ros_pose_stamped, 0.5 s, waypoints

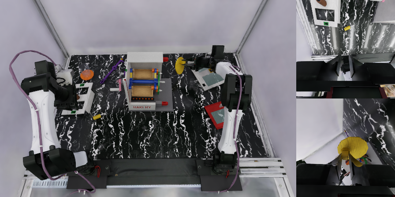R 561 -190 130, 54 70 -46, -57 -9 -81, 21. L 210 345 245, 36 -9 -93, 2 -99 11, 26. Camera -183 11 959, 52 1 -86, 0 -100 -1
right_pose: {position: {x: 0.5606, y: -0.1903, z: 0.1305}, orientation: {x: -0.734, y: 0.436, z: -0.064, w: 0.516}}
right_gripper: {position: 0.0209}
left_pose: {position: {x: 0.2102, y: 0.3446, z: 0.2449}, orientation: {x: 0.982, y: 0.017, z: 0.181, w: 0.051}}
left_gripper: {position: 0.0259}

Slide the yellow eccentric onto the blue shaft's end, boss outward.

right_pose: {position: {x: 0.5128, y: -0.1562, z: 0.1703}, orientation: {x: -0.699, y: 0.207, z: -0.104, w: 0.676}}
right_gripper: {position: 0.0000}
left_pose: {position: {x: 0.2102, y: 0.3446, z: 0.2449}, orientation: {x: 0.982, y: 0.018, z: 0.181, w: 0.051}}
left_gripper: {position: 0.0255}
